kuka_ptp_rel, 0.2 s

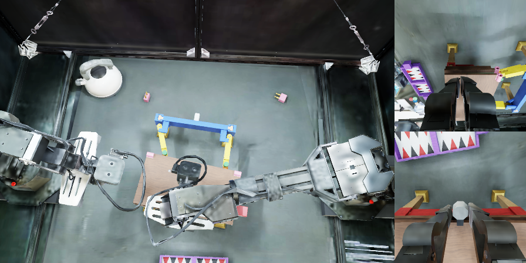R joints 13 28 -25 3 85 113, -134 20 152, -4 1 -100, 16 99 0, 20. L joints -12 -27 31 1 67 -6, -52 197 221, -4 -32 -95, 99 -12 0, 0. Camera -184 -12 924, 35 0 -94, 4 -100 1

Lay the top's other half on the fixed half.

R: PTP_REL {A1 0.04, A2 0.01, A3 1.02, A4 0.00, A5 -1.04, A6 -0.01}
R: GRIP(0.0)
